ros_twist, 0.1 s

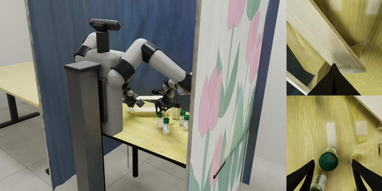R 382 -62 113, 5 41 -91, 99 -11 1, 65. L 400 195 72, 44 21 -87, -90 6 -43, 0. Camera -861 -931 768, 73 59 -34, 63 -78 0

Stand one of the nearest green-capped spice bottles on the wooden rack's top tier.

right_twist: {linear: {x: -0.004, y: -0.004, z: -0.054}, angular: {x: 0.00, y: 0.00, z: 0.00}}
right_gripper: {position: 0.066}
left_twist: {linear: {x: -0.005, y: -0.003, z: -0.020}, angular: {x: 0.00, y: 0.00, z: 0.00}}
left_gripper: {position: 0.000}
